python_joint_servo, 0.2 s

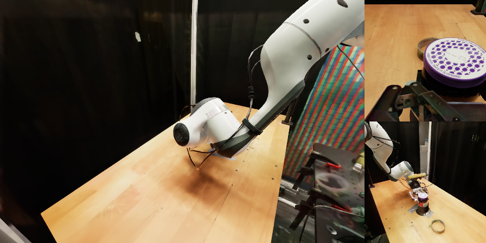R joints 29 48 0 -90 -53 90 -35, 576 78 89, -1 -91 -40, -100 1 1, 70. Camera 350 660 472, 56 -67 -49, -77 -64 -1
arm.servo_j([0.501, 0.846, 0.006, -1.572, -0.923, 1.574, -0.607])
arm.gripper.move(0.070)

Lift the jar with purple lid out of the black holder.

arm.servo_j([0.497, 0.785, 0.008, -1.613, -0.928, 1.587, -0.628])
arm.gripper.move(0.030)
